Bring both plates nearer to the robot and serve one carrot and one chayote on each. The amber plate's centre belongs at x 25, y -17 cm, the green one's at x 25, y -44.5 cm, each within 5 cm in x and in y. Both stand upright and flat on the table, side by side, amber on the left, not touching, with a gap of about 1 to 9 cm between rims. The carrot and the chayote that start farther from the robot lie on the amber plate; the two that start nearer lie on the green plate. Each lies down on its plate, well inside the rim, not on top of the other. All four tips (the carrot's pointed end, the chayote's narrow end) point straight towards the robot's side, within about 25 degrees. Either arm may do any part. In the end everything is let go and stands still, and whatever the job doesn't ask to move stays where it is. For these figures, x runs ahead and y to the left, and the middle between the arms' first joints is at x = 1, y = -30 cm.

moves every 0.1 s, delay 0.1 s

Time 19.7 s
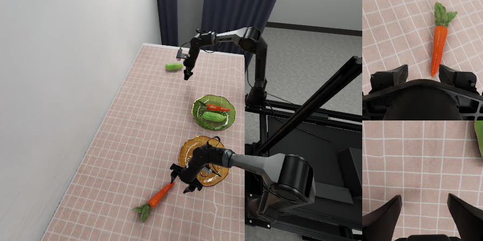C559 R508688450477597497511505599072 L496689282461586467420486559058

R467503564508483507500 L460511494494513496500
R469504560509483507500 L479506497498507498500
R471504555509484507500 L489502500499504499500
R479504539506488505500 L494500500
R486503525504491503500 L495500500
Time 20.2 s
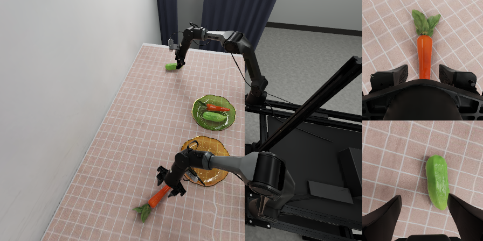C559 R494690477466594505489491599072 L483693280461586467429495570058

R494502510501494501500 L496500500
R499501501499497500500 L496500500
R502501498 L497500500
R502501497
R502501497
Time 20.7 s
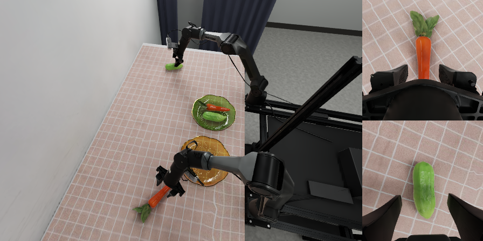C559 R491690482464593506484487598072 L483693280461586467429495570058

R502501497
R502501498
hold
hold
hold
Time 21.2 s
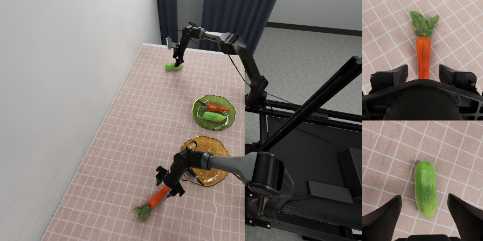C559 R491690482464593504483489598072 L483693280461586467429495570058

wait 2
R498505500 L496507497500499500500
R496509501500499500500 L492515494
R492518503500497500500 L488523491500498501500
R488525504501496501500 L484527488
R487525504501497501500 L487521490499499501482
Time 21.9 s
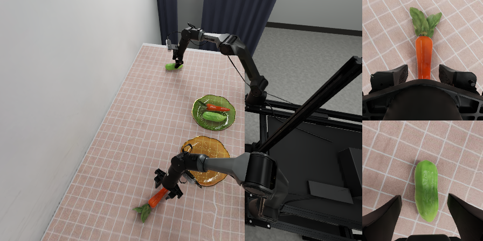C559 R490695482465594503481490598072 L480698278462586466428495569058

R487522505 L490514493499499501482
R489513504502500502479 L494506497500500501460
R490506503502500502479 L496502499500500501460
R492501502502500502460 L497500499500500501471
R493499501502500502460 L498500499500500501473
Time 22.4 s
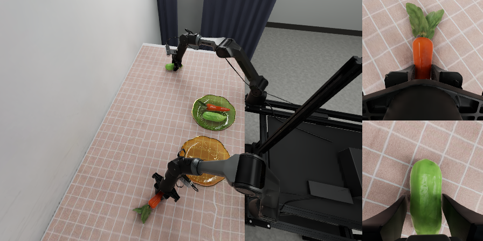C559 R488703483466594502480491597046 L478703275462586466428495569028

R494499500502500502461 L499500499500500501473
R494499500501500502461 L499500499499500501473
R495499500501500502461 L500493499
R495499500 L501486500
R498492498 L503475502500502500490
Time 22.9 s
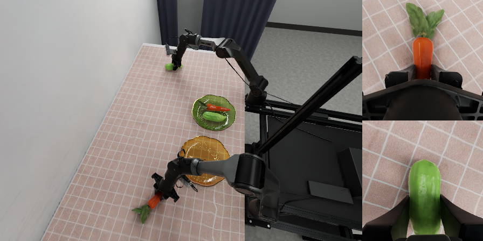C559 R488703483465594502480490597040 L477703275461586466428495569028

R502486496 L507464504
R509476490500501500490 L520465511499507499490
R513467485499503499490 L532470518498513498490
R516471470496509497490 L550477529497521496490
R518480457494515494490 L563483535496527495490
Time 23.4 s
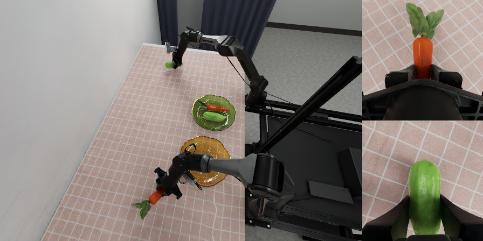C559 R489696481464593503482490598040 L482691279457585469435494576028

R522490439492520491490 L569488538495532495490
R524493429492524490490 L571492540495534495490
R524492425494526491490 L570499541495537495490
R523490426496526493490 L571504541494539494490
R523489427498525496490 L566510537493538494490
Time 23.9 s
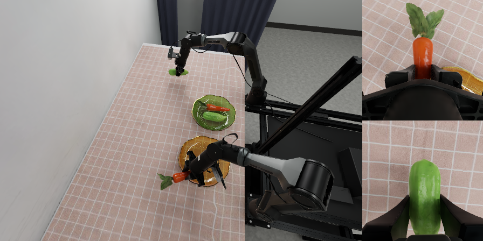C559 R497691453476597502510501599040 L509686295452587485476503597028

R523489428499524497490 L561514534493537494490
R523489428500522500490 L545513524494528495490
R523489428501521502490 L533510516495520496490
R524489428501520504490 L519505507497511498490
R523489429500518506490 L511503502499505499490
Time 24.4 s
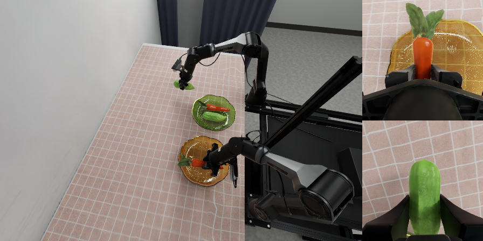C559 R505686420480598507540501592040 L528690306454589497517512598028

R523489429499517508490 L506502499
R522489429498516509490 L505502499
R520490434497515510490 L505501499
R519490439496513511490 L505501498
R514492457497510509490 L503501499
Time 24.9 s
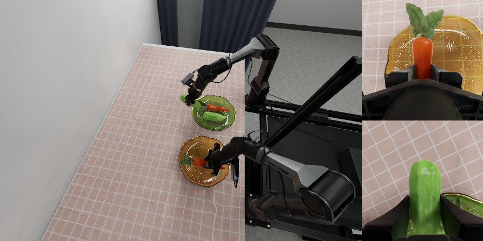C559 R514682388472595510558509581040 L529690307454589498520512597028

R510494472498507507490 L502501499
R505496490500504504490
R503498499501502502490
R502499504
R501499505
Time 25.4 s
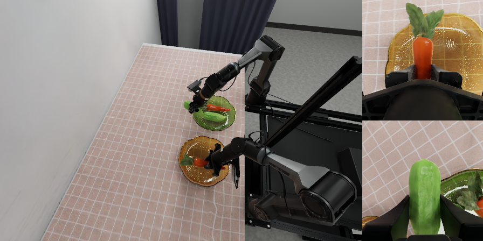C559 R516681377466594509563516576040 L530690306455589498520512597028

R501499506
R501499506
R501499504
R501500503
hold
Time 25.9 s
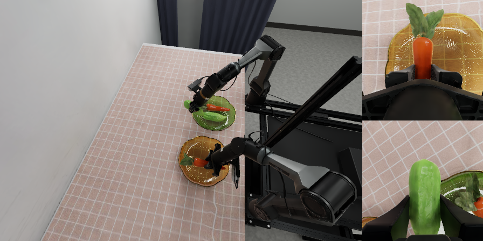C559 R517680378465593510563515576040 L530690306455589498520512597028

hold
hold
hold
L500508500
L501516500
L501525500500499501490
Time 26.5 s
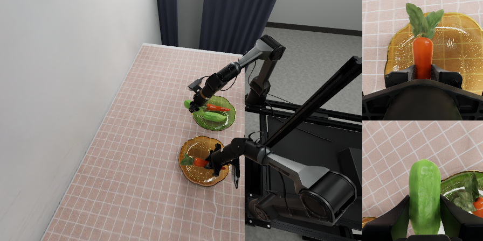C559 R517680378465593510563515576040 L530691306455589499521512597028

L501531499
L500526500
L500519500
L499511500499500501515
L499507499499500500515
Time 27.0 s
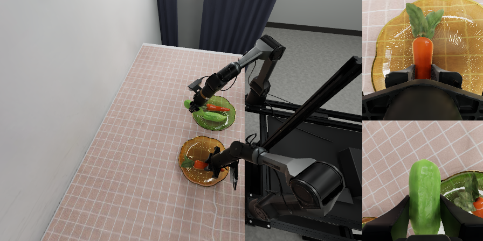C559 R517680378465593510563515576040 L531700307454589499520511597029

L499504499499499500512
L499503499
L502497498
L506491499
R502501493500498499490 L511478497
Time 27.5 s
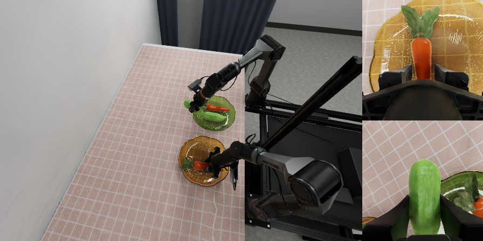C559 R517680378465593510563515576040 L531701307454589499520511597041

R504503487501496499490 L515467496
R509507469501491497490 L508467484503495502500
R513511452502487496490 L501472472506491504500
R516516438503484495490 L492477452510484508500
R519517430504482494490 L487480436512479511500
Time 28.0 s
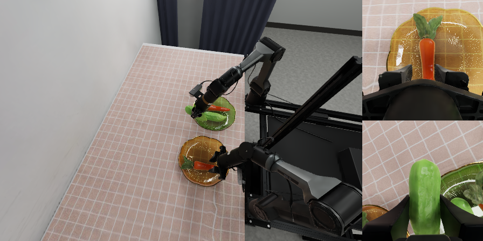C559 R519682367465594507554514583040 L534690302451587502515506599041

R521518427504482494490 L484480427514472514500
R523518427504482495490 L482479428515469517500
R523518429503484496490 L481478428513466518500
R523517430502485496490 L481477428510464518500
R520519442502488497490 L483478432506466514500
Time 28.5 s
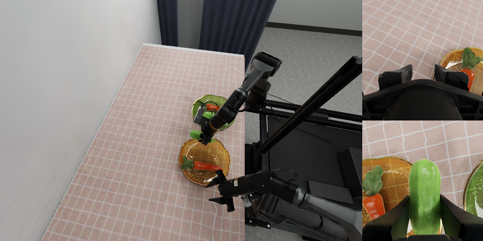C559 R527689337468595502532509594040 L528682272435576492473487595041

R517521454501491497490 L485479437504468511500
R512526473501495497490 L489484454502477508500
R507529485501497498490 L490485469501484506500
R503523493 L492489485500492504500
R502517495 L494492493500496503500
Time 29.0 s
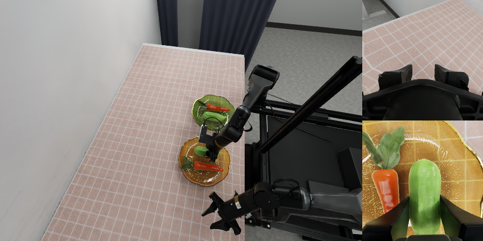C559 R532698322470595500521506598040 L525676251433568471442477578041

R501512499501500499514 L495494498
R501509500501500499514 L495495499
R501507500501500499511 L495495499
R501506500 L496496499
R504499501 L496496500
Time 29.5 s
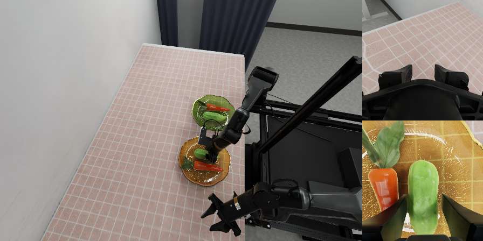C559 R532701322470595500521507597052 L524675250433567469441477577041

R506492501 L498497500
R510479504 L499498500
R514466506
R516467522502502498500
R517475535503503497500
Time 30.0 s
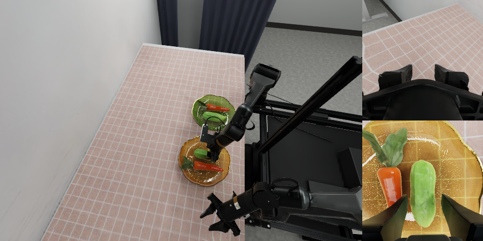C559 R533693323469595499521508597052 L523675250432567469441476577041

R518483554504506497500
R519487568504508496500
R517486576502510498500
R516485577500511499500
R515484575497512502500
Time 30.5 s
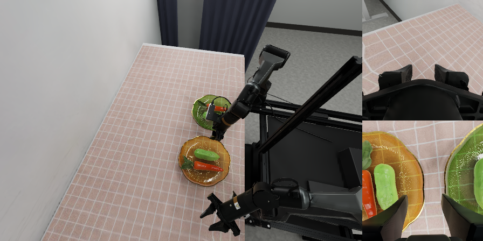C559 R541684347471596504530504595052 L523675250432567469441476577041

R514484574495513504500
R513485568494514505500
R512485564494515506500
R508489547496512505500
R506493532497509504500
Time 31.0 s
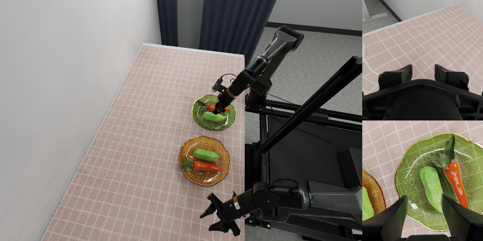C559 R547676376466594504547514587052 L523675250432567469441476577041

R502497515498505502500
R500500506
R500501502
hold
hold
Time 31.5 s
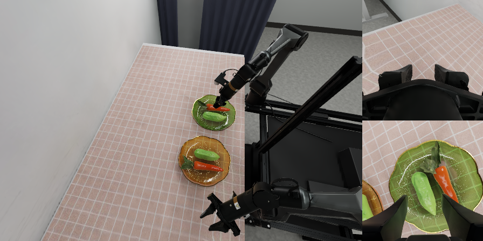C559 R548675382463593503552517584052 L523675250432567469441476577041

hold
hold
hold
hold
hold
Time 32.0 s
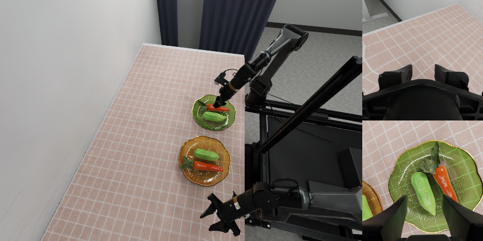C559 R548675382463593504552517584052 L523675250432567469441476577041

hold
hold
hold
hold
hold
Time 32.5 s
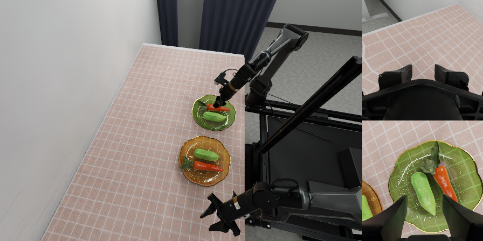C559 R548675382463593504552517584052 L523675250432567469441476577041

hold
hold
hold
hold
hold
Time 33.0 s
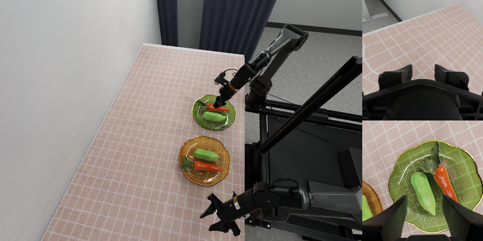C559 R548675382463593504552517584052 L523675250432567469441476577041

done
